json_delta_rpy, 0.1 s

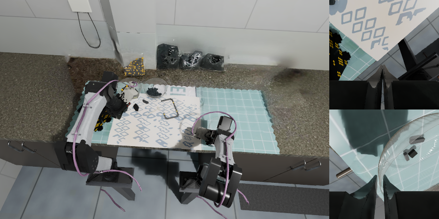R 206 -330 50, 37 -10 -92, 90 -23 38, 9. L 232 198 209, 23 -24 -94, -70 -71 1, 0. Camera -197 -33 952, 55 2 -84, 6 -100 2

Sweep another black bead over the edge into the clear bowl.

{"right": {"position": {"x": -0.1, "y": 0.0, "z": -0.4}, "grip": 0.46}}
